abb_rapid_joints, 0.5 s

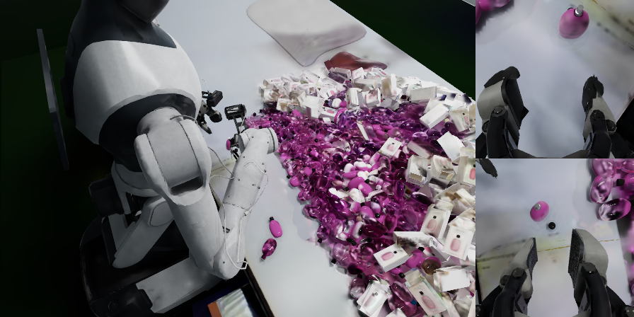R joints -81 -59 56 -124 -53 -34 65, 268 5 132, 11 70 -70, 99 -16 0, 34. L joints 13 -19 47 -126 35 20 6, 224 157 70, 41 -59 -69, -78 -62 6, 63. Camera -25 -573 919, 25 52 -82, 90 -45 0
T_ROB_R: MoveAbsJ [-80.8,-59.1,56.3,-123.8,-53.5,-34.3,65.2], vmax, fine, tool0;
T_ROB_R: g_MoveTo 33.8;
T_ROB_L: MoveAbsJ [13.2,-19.5,47.4,-125.8,34.8,19.7,5.5], vmax, fine, tool0;
T_ROB_L: g_MoveTo 63.4;

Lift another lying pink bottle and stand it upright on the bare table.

T_ROB_R: g_MoveTo 34.8;
T_ROB_L: MoveAbsJ [-4.4,-6.7,38.0,-127.7,21.6,5.7,-48.8], vmax, fine, tool0;
T_ROB_L: g_MoveTo 64.4;
